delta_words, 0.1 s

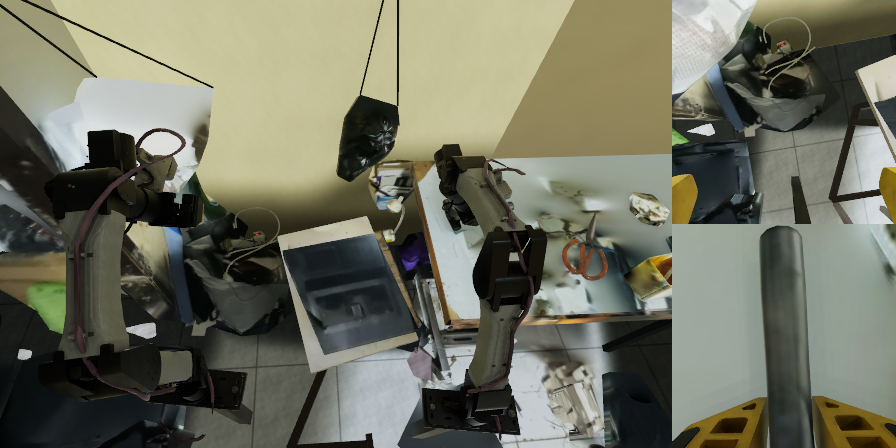R 390 782 556, 62 77 13, 24 -2 -97, 22. L -320 609 428, 4 87 49, 100 -1 -7, 94. Camera 916, 2 83 55, 100 -2 0

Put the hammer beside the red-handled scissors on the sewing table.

R left 1 up 42 tipaway 1 ccw 1 close 22 L right 0 open 1
